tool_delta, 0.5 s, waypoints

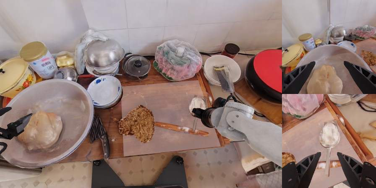R 271 682 272, -3 90 43, 92 20 -34, 48. L -432 520 221, 24 56 79, 95 1 -30, 82. Camera 781, 0 87 50, 100 0 0

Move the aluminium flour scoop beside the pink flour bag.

R473495532479505489499
